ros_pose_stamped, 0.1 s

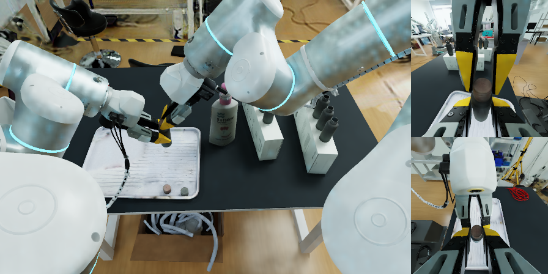R 615 137 219, -3 64 -77, 100 4 0, 23. L 616 137 164, 11 -77 -63, -99 -15 1, 33. Camera 125 32 757, 63 -1 -78, -1 -100 1
right_pose: {position: {x: 0.6155, y: 0.1372, z: 0.2193}, orientation: {x: -0.650, y: -0.679, z: -0.236, w: 0.245}}
right_gripper: {position: 0.0229}
left_pose: {position: {x: 0.6163, y: 0.1365, z: 0.1643}, orientation: {x: 0.688, y: -0.586, z: 0.322, w: 0.284}}
left_gripper: {position: 0.0328}

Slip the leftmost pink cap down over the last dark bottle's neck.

right_pose: {position: {x: 0.6144, y: 0.1365, z: 0.2137}, orientation: {x: -0.650, y: -0.681, z: -0.236, w: 0.241}}
right_gripper: {position: 0.0067}
left_pose: {position: {x: 0.6152, y: 0.1353, z: 0.1642}, orientation: {x: 0.687, y: -0.586, z: 0.322, w: 0.284}}
left_gripper: {position: 0.0139}
